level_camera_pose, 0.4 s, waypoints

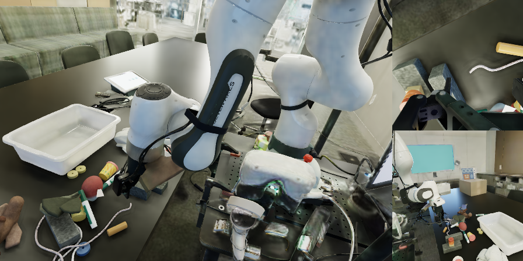R -94 517 472, -13 98 12, -69 0 -72, 74. Camera 644, 8 52 85, 99 -16 0
R476629368487598512431500428074

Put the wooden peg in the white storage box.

R469636352485597518424500435074
